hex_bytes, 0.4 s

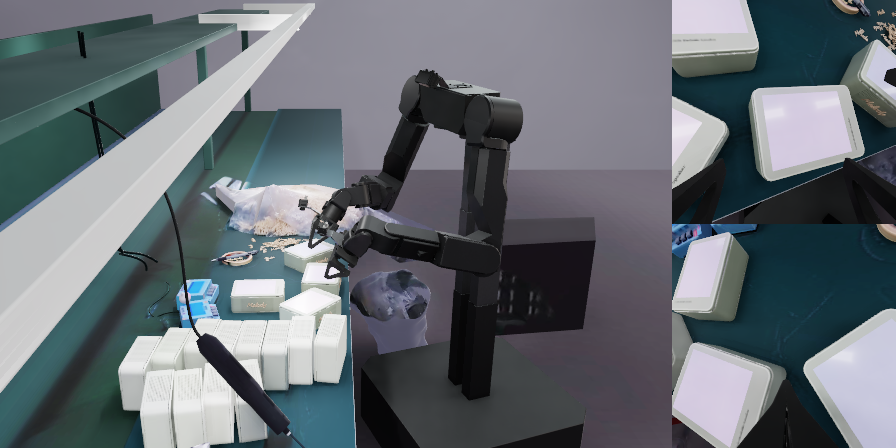R -74 745 1857, -54 74 -40, -19 35 91, 0. L -10 734 1682, -55 74 39, 24 -31 92, 89. Camera 840, 0 34 94, 100 0 0

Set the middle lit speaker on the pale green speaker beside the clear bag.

72D7957EA80B83D829FFF81B87F85574477C83018F
